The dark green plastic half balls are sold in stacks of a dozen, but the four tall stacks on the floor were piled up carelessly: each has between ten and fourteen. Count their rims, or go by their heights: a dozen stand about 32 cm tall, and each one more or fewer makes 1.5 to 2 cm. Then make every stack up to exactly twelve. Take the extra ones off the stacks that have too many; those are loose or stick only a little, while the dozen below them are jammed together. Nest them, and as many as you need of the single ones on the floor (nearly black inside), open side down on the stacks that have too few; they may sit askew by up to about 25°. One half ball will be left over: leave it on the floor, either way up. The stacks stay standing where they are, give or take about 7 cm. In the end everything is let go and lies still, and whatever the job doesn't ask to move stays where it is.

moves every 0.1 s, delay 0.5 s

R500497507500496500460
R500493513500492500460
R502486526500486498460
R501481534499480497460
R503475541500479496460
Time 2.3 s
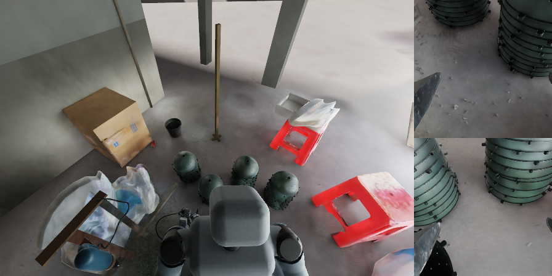C549 R565815352482556581598504520102e598737211 L463815348509557582599498490102e439737207

R504475542500479496460
R504475543499480496468
R506474545499481495482
R505474544499482495500e545486574
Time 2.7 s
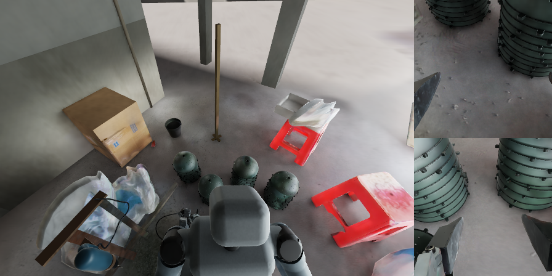C549 R563813358469558575593504536054e607739219 L463815348509557582599498490102e439737207

R504476541498482496500e539480574
R506478537498484495500
R507478536498487496500
R507478534498487496500
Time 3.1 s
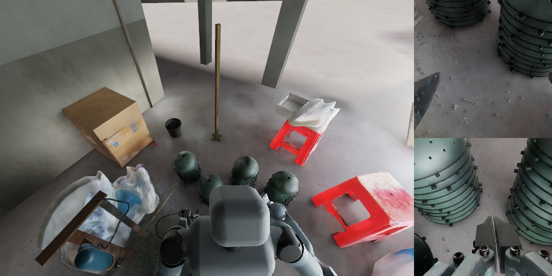C549 R564803374450562561578501563002e627742243 L463815348509557582599498490102e439737207

R509479534498488495500e508482554
R510480533498489493500e505481552
R510481530498489492500
R509480530498489491500
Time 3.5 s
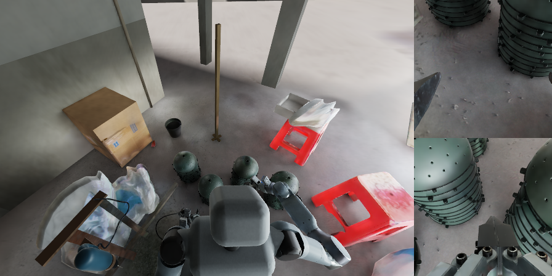C549 R565793389440567544560500580000e640736271 L463815348509557582599498490102e439737207

R508480530498490491500
R509481531497490488500
R511483532497490486500
R511484534497492484500e485466555
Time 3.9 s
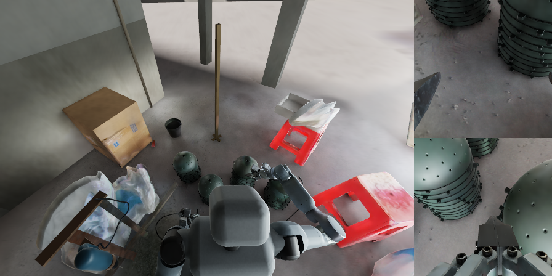C549 R567785401439573530544500590000e642730293 L463815348509557582599498490102e439737207

R514488534496494481500e482460553
R515492530496496479500
R513495528496497480500
R510498521496499484500
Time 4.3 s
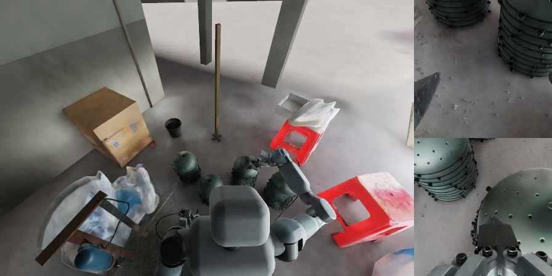C549 R571779410446582519530498595000e639725311 L463815348509557582599498490102e439737207

R508499516497500487500e484471524
R508500510499500491500e491476514
R505499506500500494500
R504500502499501497500
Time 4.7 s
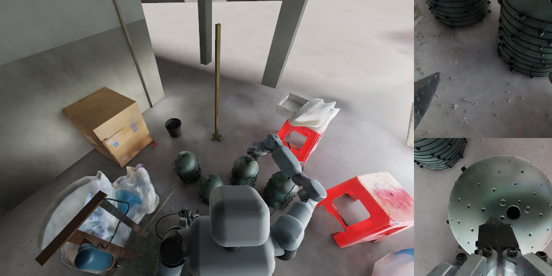C549 R577774424472596508519497598000e630711333 L463815348509557582599498490102e439737207

hold
hold
hold
hold
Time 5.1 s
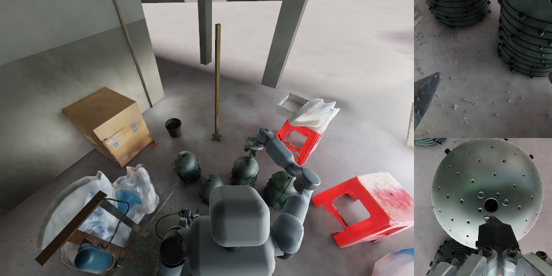C549 R579773430487599505518497598000e623702343 L463815348509557582599498490102e439737207

R499503500
R498506501
R498508500
R498509500e502490500
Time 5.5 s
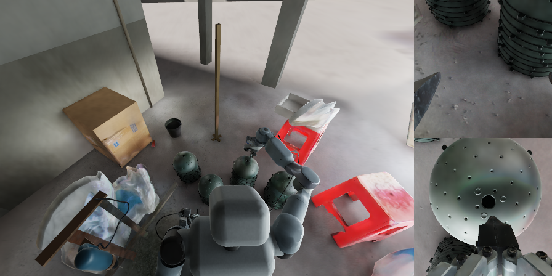C549 R580773430489599504518498598000e623701343 L463815348509557582599498490102e439737207

R498509500e502486501
R504507501
R503507500
R499507500
R498509499e501492501
R497509500e500489501
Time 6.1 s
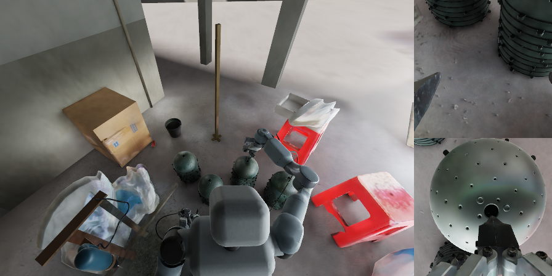C549 R578776430488599504518498598000e622700344 L463815348509557582599498490102e439737207

R502507501
R500506501
R498505500
R499506499e500493501
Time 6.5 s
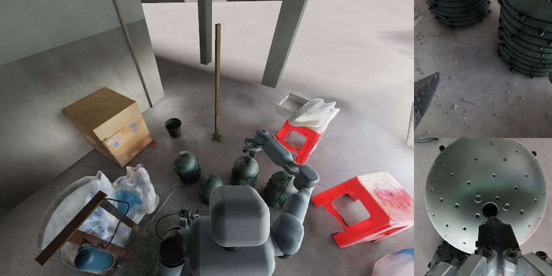C549 R579778430489599504518498598000e622699344 L463815348509557582599498490102e439737207

R499506500e500490501
R502505501
R500504501
R499505501
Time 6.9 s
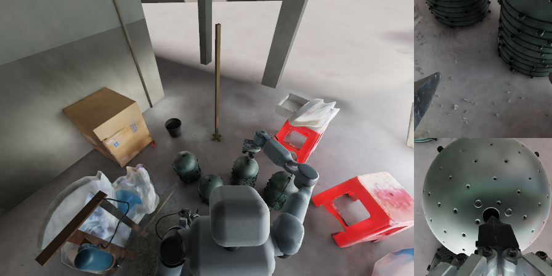C549 R578781431489599504519498598000e622696345 L463815348509557582599498490102e439737207

R499506500
R499506499e500493501
R499505500e499491502
R502504501
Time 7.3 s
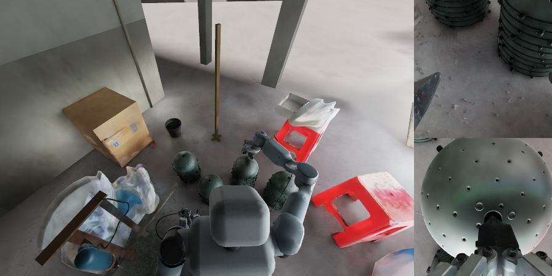C549 R578783430489599504519498598000e622694345 L463815348509557582599498490102e439737207

R500505501
R499505501
R499504500500500500515
R500501500500500500515e500492501
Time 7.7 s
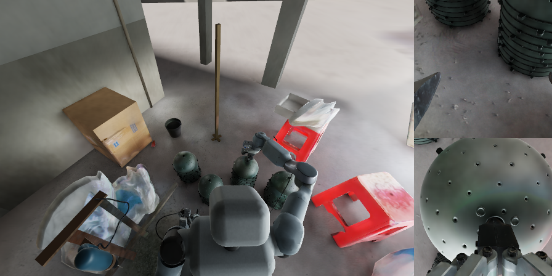C549 R577785430488599504519498598000e621694346 L463815348509557582599498490102e439737207

R500500499500500500512e500490501
R500500499500499500511
R500498500500499500511
R500496500500500500511
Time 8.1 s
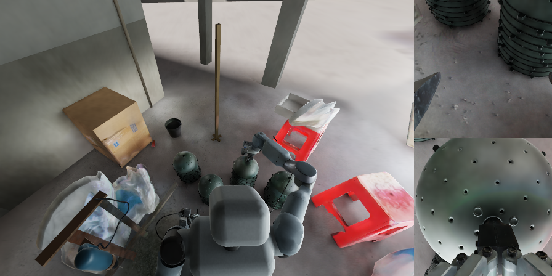C549 R577786431489599504519498598001e621693346 L463815348509557582599498490102e439737207

R499493500500500500511
R499492500500500500511e500488500
R500492500500500500511e500487500
R501492501501499500511
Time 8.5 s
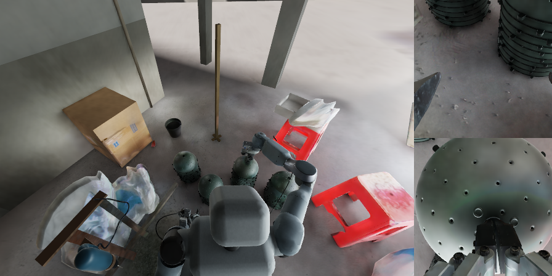C549 R577786431489599504518498598003e620691347 L463815348509557582599498490102e439737207

R498495501501499500511
R499495500500500500511
R500493500500500500511
R499492501500500500511e499488500
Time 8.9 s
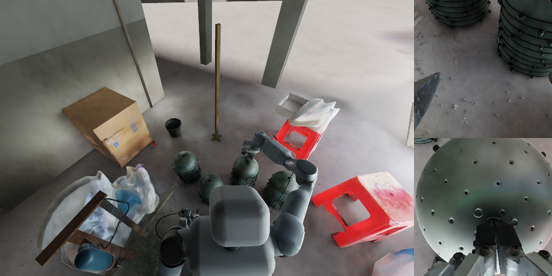C549 R577784430489599504519498598003e620688347 L463815348509557582599498490102e439737207

R499492501500500500511e499486500
R501493501501500500511
R501495501501500500511
R500498500500500500511
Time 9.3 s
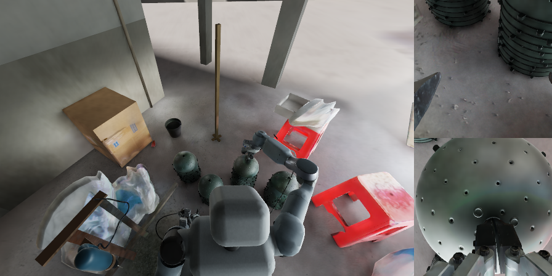C549 R577782430489599504518498598003e620686347 L463815348509557582599498490102e439737207

R500499500500500500511
R500500500500500500511
R500500501500500500511
R494490499501498500511
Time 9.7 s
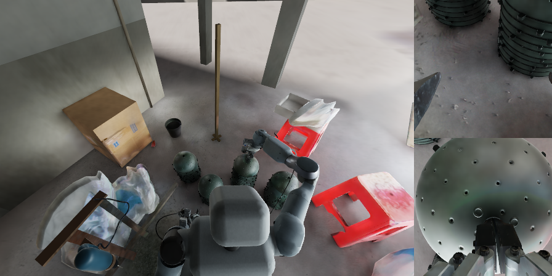C549 R577779431489599504518498598003e620682347 L463815348509557582599498490102e439737207

R489481497501497500511
R476468492501494501511
R467460489501492501511
R456463485501490501511e493473501
R450471483502490502511e489475503
R449486477501491501511
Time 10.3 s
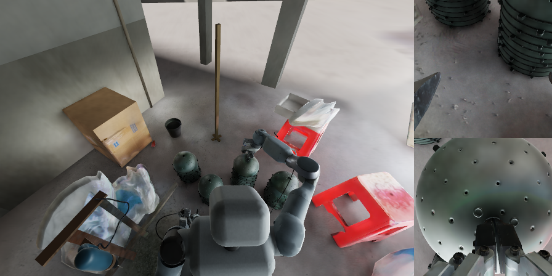C549 R576777430489599505517497599003e620681347 L463815348509557582599498490102e439737207

R449496474499492501511
R445506472499492502511
R446511473499493503511
R448517470498494503511e481500511
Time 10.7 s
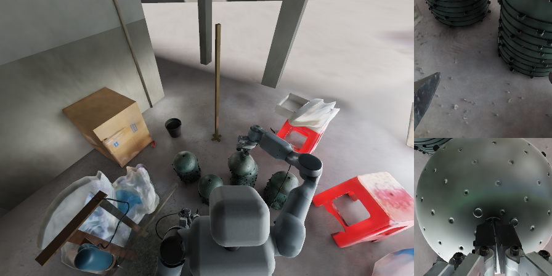C549 R561763425487599504506497600003e618673347 L463815348509557582599498490102e439737207

R448518472498495502511e474488511
R454522472499495500511
R456524474500495500511
R460530475500496498511
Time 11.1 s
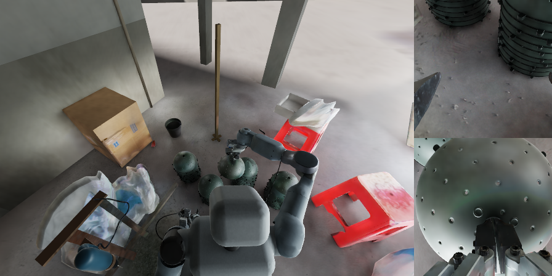C549 R543761417485599503497496600003e614670349 L463815348509557582599498490102e439737207

R462534477500497497511e456492512
R474534483501497497511
R483531489501498497511
R490523492500500498511e476499505
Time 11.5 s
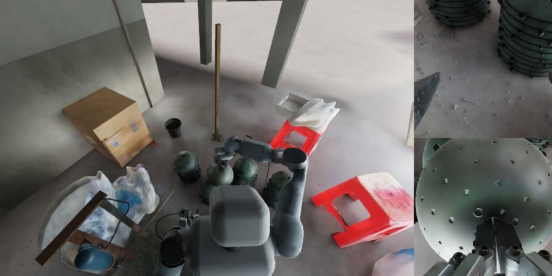C549 R518770404481598499489499599003e602668355 L463815348509557582599498490102e439737207

R493515495500500499511e481494502
R499506502501500499511
R500501502501500499511
R499499502501500500511
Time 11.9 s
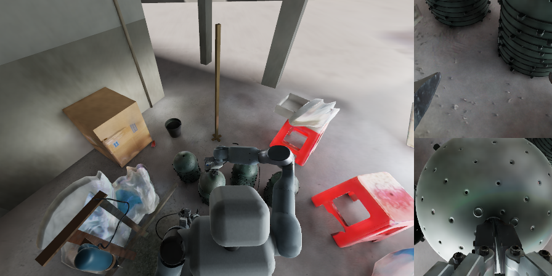C549 R504783396484599499485498599003e587666359 L463815348509557582599498490102e439737207

R499500501500500500511
R499500500500500500511
R499500500500500500511
R500500500500500501511
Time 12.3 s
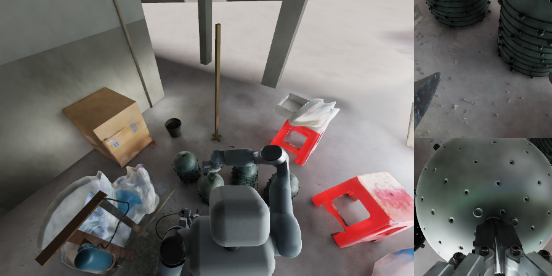C549 R502788394486599499485499599003e581666360 L463815348509557582599498490102e439737207

R500500500500500500511
R500500500500500500511
R500500500500500500511
R500500500500500500511
R500500500500500500511
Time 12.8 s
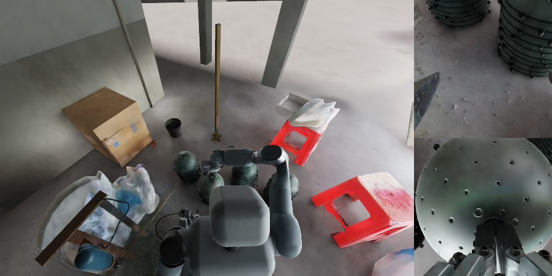C549 R502788394486599500485498599003e581666360 L463815348509557582599498490102e439737207

R501503499500500500511
R502505498500500500511
R502505498500500500511
R502506498500500500511e491491499
R501507499500500500511e488489499
R503505501501499499511
R502505501500500500511
R501506501500500500511
